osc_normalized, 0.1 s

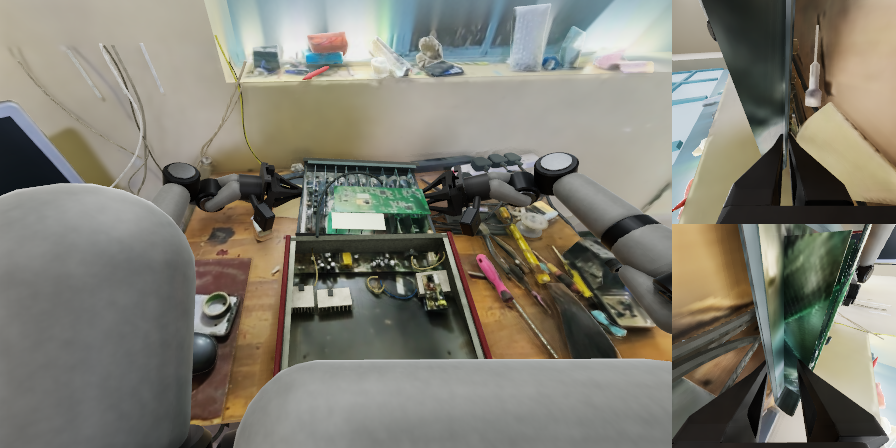R 540 -143 30, 22 85 -47, 0 48 88, 34. L 562 147 37, 28 -91 -32, -1 33 -94, 6. Base. Camera 65 62 438, 70 0 -72, 0 -100 0

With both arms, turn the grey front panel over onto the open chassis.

[-0.013, -0.009, -0.009, 0.009, 0.052, 0.000, 1.00, 0.009, -0.005, 0.032, -0.024, 0.036, 0.000, 1.00, 0.000, 0.000, 0.000]
